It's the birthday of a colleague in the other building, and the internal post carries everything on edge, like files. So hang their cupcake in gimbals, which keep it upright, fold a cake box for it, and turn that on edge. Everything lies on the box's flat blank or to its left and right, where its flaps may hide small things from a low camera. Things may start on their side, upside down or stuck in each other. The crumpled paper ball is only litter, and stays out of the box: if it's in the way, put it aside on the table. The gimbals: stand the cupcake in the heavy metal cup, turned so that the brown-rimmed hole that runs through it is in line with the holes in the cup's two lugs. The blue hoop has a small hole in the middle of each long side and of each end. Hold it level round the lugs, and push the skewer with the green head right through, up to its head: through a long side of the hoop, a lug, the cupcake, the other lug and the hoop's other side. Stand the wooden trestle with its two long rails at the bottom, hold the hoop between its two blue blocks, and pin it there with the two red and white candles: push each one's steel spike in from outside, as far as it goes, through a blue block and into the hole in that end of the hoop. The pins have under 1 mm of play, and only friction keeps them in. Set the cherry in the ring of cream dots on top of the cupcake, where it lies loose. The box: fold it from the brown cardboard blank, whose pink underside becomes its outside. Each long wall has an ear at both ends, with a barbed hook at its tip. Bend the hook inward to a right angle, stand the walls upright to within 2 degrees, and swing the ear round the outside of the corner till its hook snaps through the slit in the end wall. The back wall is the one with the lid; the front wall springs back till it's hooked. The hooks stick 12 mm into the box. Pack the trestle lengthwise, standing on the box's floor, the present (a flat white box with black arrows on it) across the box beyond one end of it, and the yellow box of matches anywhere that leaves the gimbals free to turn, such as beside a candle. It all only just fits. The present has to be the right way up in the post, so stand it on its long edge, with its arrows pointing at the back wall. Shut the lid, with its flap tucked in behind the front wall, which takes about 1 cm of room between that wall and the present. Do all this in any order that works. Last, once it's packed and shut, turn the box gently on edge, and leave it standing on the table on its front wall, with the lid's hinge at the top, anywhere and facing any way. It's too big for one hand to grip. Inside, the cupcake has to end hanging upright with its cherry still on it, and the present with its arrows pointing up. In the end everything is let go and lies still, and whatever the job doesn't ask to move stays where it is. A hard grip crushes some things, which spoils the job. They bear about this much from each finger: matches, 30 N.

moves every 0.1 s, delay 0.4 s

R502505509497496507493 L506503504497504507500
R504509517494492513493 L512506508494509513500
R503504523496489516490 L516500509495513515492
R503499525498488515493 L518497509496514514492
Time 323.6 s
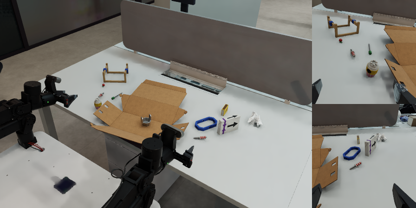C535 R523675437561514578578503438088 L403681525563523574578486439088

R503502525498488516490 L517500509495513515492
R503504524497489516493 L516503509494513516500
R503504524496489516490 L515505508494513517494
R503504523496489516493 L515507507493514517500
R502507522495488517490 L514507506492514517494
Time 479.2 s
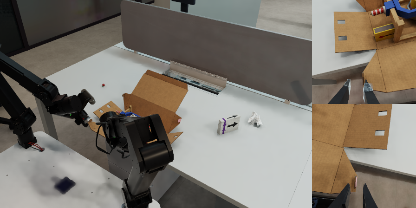C535 R490692446548573548586472457017 L428691495542569559564524427019

R512502507493502520500 L511493520482503489500
R511502508495502521500 L512494520482502488500
R510501508498501521500 L512495520482502488500
R510501508501501521500 L511495521482502488500
R511500508503501521500 L511497521482503487500
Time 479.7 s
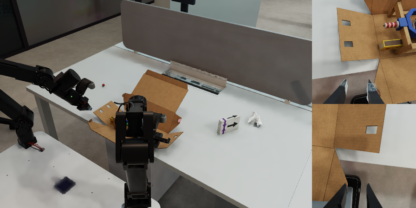C535 R498692448529591530586489451025 L427688506548579537569492428026

R511499510505502521500 L511499521483503487500
R510499510508502520500 L511504521483502487500
R510499510510502520500 L511508522483502487500
R510499511512501518500 L510515521484502487500
R509498512513501514500 L509517519486502488500
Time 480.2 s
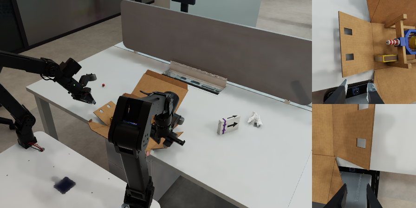C535 R506693452497596528581519444025 L430690518560579510566457439026

R506497511511501511500 L508514515490502490500
R507498511513502511500 L507503509496502493500
R510500511515503513500 L506496504501502495500
R506500508512501509500 L505493503502502496500
R505499508512501507500 L504494502501501496500
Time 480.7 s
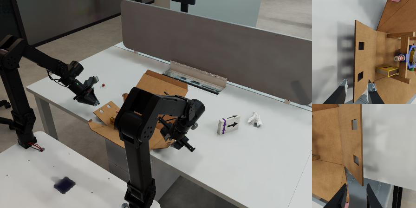C535 R513693455474587542569547445025 L432699527571570489560433457026

R505499509513502507500 L504495501501501497500
R507500508513502507500 L503495501501501497500
R503499506509501505500 L502497501
R502498506508500505500 L502497501
R502499506509501505500 L501498501
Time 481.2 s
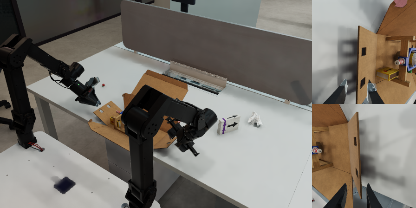C535 R517694458466575557558564451025 L433700528573567487558430458026

R504499506511502506500
R505498506511502506500
R503498506509501505500
R500497504506500504500
R498497502503500503500
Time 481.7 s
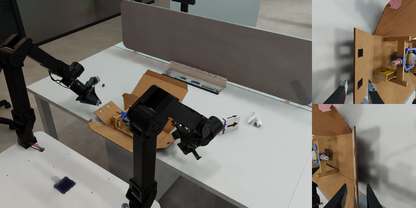C535 R520695459464565567552574457025 L434699528574566487556429457026

R498497501502500502500
R498498502
R498498502
R498498501
R498499500
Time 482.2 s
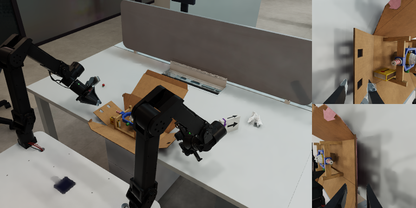C535 R522695461463558572548579462025 L434699528574566487556429457026

hold
hold
hold
R497504506 L506505500
R493509512 L513510500499500499500
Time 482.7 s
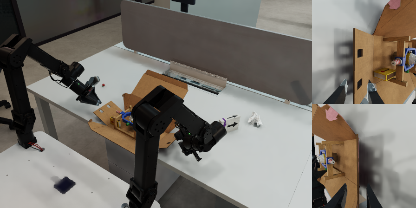C535 R522695461462556573547580463025 L434699528574566487556429457026

R492513516 L516514499
R494514517 L516515499498500500500
R499510510 L509511500
R502505504 L503506500
R503503500499501499475 L500502501500499501474
R503503500499501499475 L500503501500499501474
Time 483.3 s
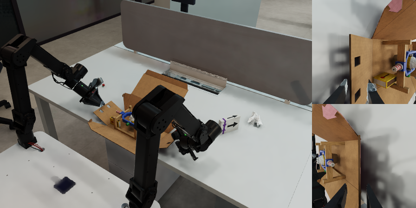C535 R518698465460555573547581464025 L439702528575564486554428457026

R503503500499501499488 L500502500500499501488
R502501500 L501502499500500500494
R502501500 L501502499500500500494
R502501500 L501501499500500500494
R502501500
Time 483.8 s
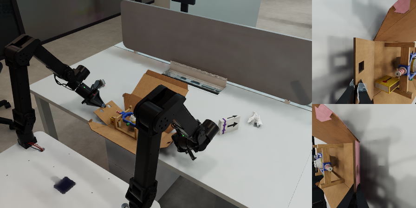C535 R518699467461555574546581464003 L440703529575565486554428457007

hold
R498496503495500493497 L504492495498500498494
R493490506490500487497 L509483491496500495494
R491489507487500483497 L512480489501501502494
R490491506487501484497 L513480488506501509495
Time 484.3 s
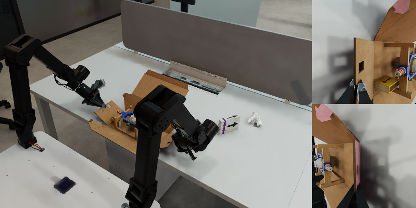C535 R518699467461555574546581464003 L440703529575564486554427458007

R489492506487501485498 L512485487510501515500
R488493506487500485498 L510489488511500517500
R488494506487500486498 L509491488511500518500
R487495506487500486498 L509493487511500518498
R486496506487500486498 L509495487511500518498
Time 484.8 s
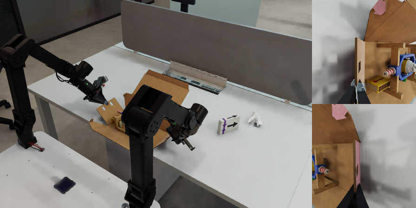C535 R516695470476574563562562452003 L444697526571570491559434454004

R486497505487501486498 L508496487511500519498
R490499502492500492498 L503499491506500512498
R491500502493500493498 L502501492505500511498
R490500503492500493498 L503501492505500512498
R489500503491500492498 L503501491506499513498
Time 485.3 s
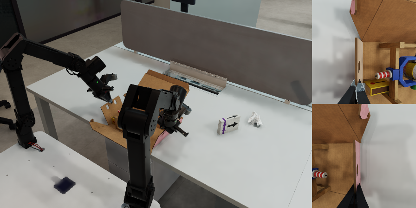C535 R511692474498589546575532442002 L450692522549587509574465442003

R492501501494500496498 L500502494503499508498
R493501500495500497498 L499503494503500508498
R492501501495500496498 L500503494503500509498
R491501501494500495498 L500503493504500510498
R490501501493500495498 L500504493504500510498
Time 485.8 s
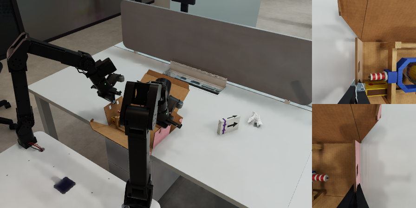C535 R508691476513593536578513439002 L453691520534592521578485439003

R491501501494500496498 L499504495503499509498
R494502499497500499498 L496504496501499506498
R496501498 L495504498499500504498
R495501498 L494504498499500503498
R495501498 L494504498498500503498
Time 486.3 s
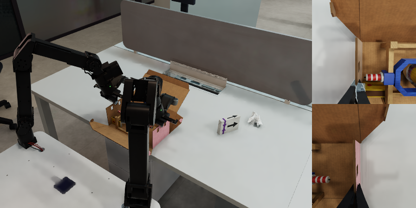C535 R506691478522593528579500438002 L456690518524593529579498439003

R495502498499500502514 L494504498498500503514
R496502498499500502514 L494504498499500503514
R497501498499500502510 L495502499499500502510
R501500498 L500496504
R502500499 L502496505
L502496504
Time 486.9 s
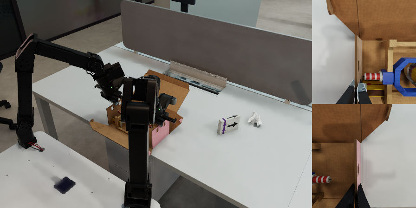C535 R505691478522594527579499439010 L455692517521594528579501438010

L502496503
L501497502
L501498502
L501499501
hold
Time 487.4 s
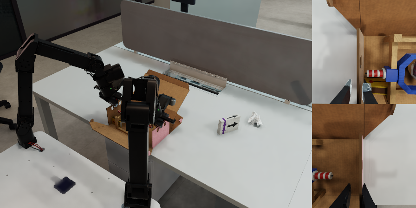C535 R504692477521594526579500439015 L454693516519594527579502438016

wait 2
R500483498498502500500 L497483499499499501500
R500466495496503501500 L494466497498499502500
R511474501492506503500 L497474511493499505505
R521492506487508506500 L500493524488499509505
R518504504488507506500 L499507522489500510500
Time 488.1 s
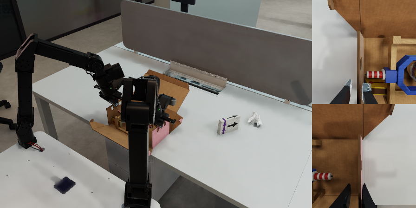C535 R504691477521594526579500439015 L455691517520594528579502439016

R516503504489506506500 L498508519488501510500
R516500508489506506500 L503505519488501508500
R518502508489506506500 L502507520488501508500
R513506503490505505500 L498511514490501508500
R508507501492504504500 L498512508491501506500
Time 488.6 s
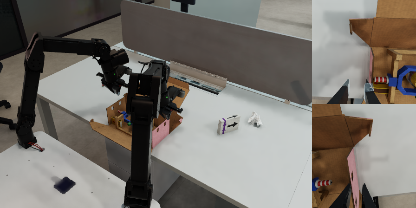C535 R512683481517598512572496431015 L456682526512597519580502440020

R506507501494503503500 L500512503493501505500
R505505501495503503500 L499510503494500504500
R504504501496502503500 L499509502495500503500
R503504500496502503500 L499508502495500503500
R502504500497502502500 L499508502495500503500
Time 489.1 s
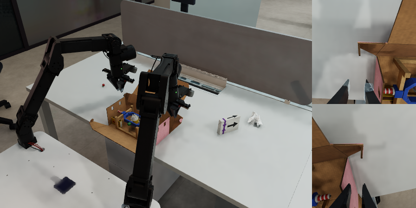C535 R519685486511599498566491426015 L459685536504600507580502440020

R502504500497502502500 L499508501495500503500
R503503501497502502500 L499508501495500502500
R502502499497501502500 L498506499496500502500
R499501497 L498504497497500501500
R497499497 L498503495497501501500
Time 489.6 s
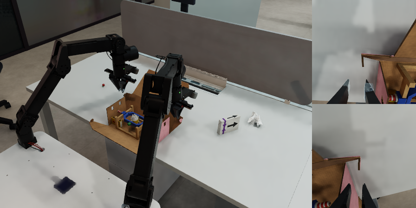C535 R522688487509599493564489424015 L459688539501600504581502441020

R497499498 L499503495497501501500
R498499499 L499502496
R498500499 L499502496
R498500498 L499503497
L499502498
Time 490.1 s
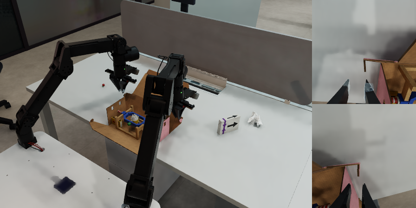C535 R524689488508599491563488423015 L459689540499600502580502441020

hold
hold
hold
hold
R503504501499501500500 L503506502500498500500
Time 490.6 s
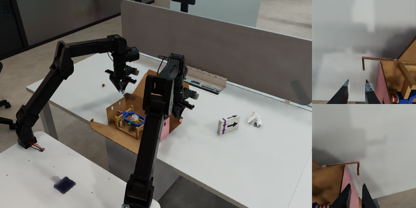C535 R523689488507599491563488423015 L459689539499600500580501440020

R506509503497503500500 L507511503501497500500
R508513504495504500500 L510514505501496500500
R509515501494505500500 L512512506502496500500
R507508499496503499500 L508506504502497500500
R504503499 L503501502
R503500500500501499484 L501498502501499500480
R502500500500501499484 L500499502501499500480
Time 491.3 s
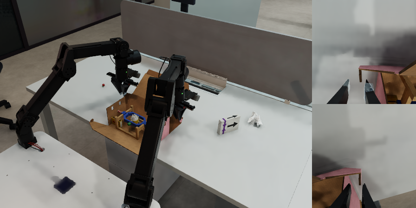C535 R525692489506599487561486422015 L461694540498600499582501443020

R502501500500500499495 L500499501501500500493
hold
hold
hold
hold
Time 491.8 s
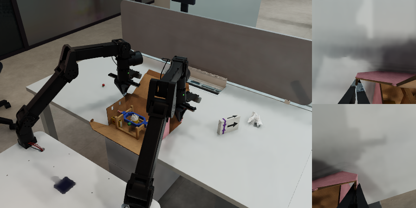C535 R526693489505599485559484421002 L462695541497600500583502444003

hold
R497499495505502494498 L497498496507496497498
R494498491510503489498 L494497491513492495498
R492498490513504487498 L494497489516488493498
R495498494515504486498 L495497492517487492498
R495498495516505486498 L494497491517487491498
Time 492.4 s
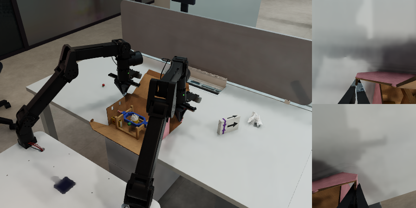C535 R526693489507599486559485421002 L462695541498600502583502444003

R494499494515505486498 L493498490516487490498
R494500494514505487498 L494499490513488491498
R495500495512504489498 L495501492511489492498
R496501496510504491498 L496501493508491493498
R498501498506503495498 L498501496504494495498
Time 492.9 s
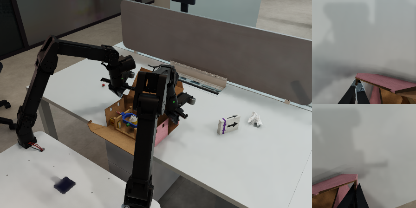C535 R521693483525597505552491415002 L458693535507596527591505458003

R499501498505502496498 L498502496503495496498
R498501497506502495498 L498502495504494495498
R497502497507503495498 L497503494505493494498
R497502496507503495498 L497503493505494494498
R497501497506502496498 L498503495503495495498
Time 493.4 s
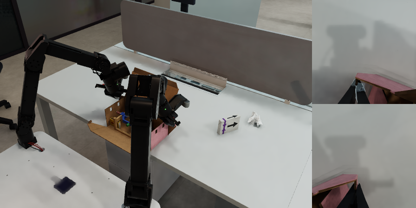C535 R519693480539591518547497412002 L456693531512590543595502470003

R499501499503502498498 L499503497501497497498
L500502499
R501501501501502500514 L500503500499498499514
R501501501501502500508 L500503500499498500508
R500501502
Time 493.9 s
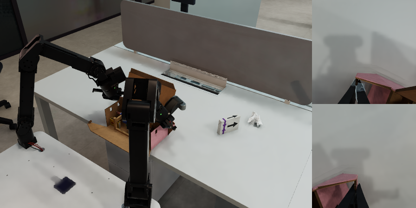C535 R517693478546585525546501411002 L454693529515584552597497476003

R498501503
R498501503
R498501503
R498501502
R498501502
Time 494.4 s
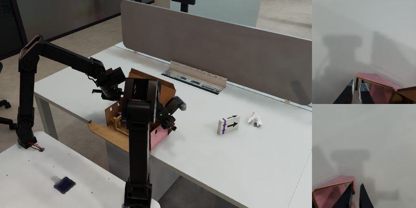C535 R518693477548584525543502410010 L454693529515584552598496479010

R498501502
R498501502
R498501502
R498501501
R498501501
R498500501
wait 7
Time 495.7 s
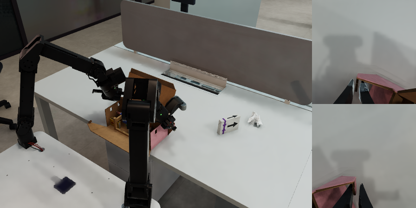C535 R518693478548584525543502410009 L454693529514584552598496479010

R496484498500496497500 L501479500500504499527
R493467496500493494500 L502459499501508499527
R490466493499488489512 L506454499503514497532
R493473489498486484512 L504460503506518498518
R495482485497485481507 L502475504507520499509
R496483487498486480500 L504481504507520498500
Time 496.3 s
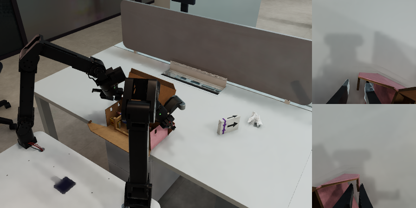C535 R515691478546584527547503412009 L454691528516585550597496476028

R496483489499486480500 L505486505508520498500
R496485490500486480500 L506487505508520498500
R496486490500486480500 L506489505508520497500
R496486490500486479500 L506490504508520497500
R495487490500486479500 L506492504508520497500
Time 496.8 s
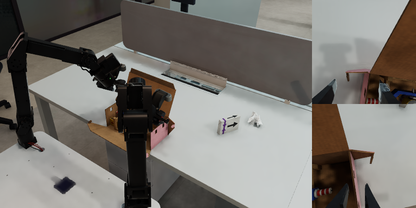C535 R505683476549577540569494428021 L458679527534582545585493448053

R495488491500487480500 L506493504508520497500
R495488491501487481500 L507496504507520496500
R495489491501487481500 L507499504507520496500
R495489491501487480500 L507506504508521496500
R494490492501487480500 L507512504508521496500
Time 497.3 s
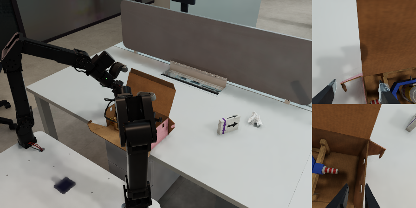C535 R497681472551567554583478448021 L461679527549579537566494425053

R494490492501487481500 L505507504506513497500
R494490492501488481500 L503497504505505498500
R494491492502488481500 L502492505504500498500
R494492491502488481500 L500493505503499499500
R493493492502488482500 L500493505503499499500
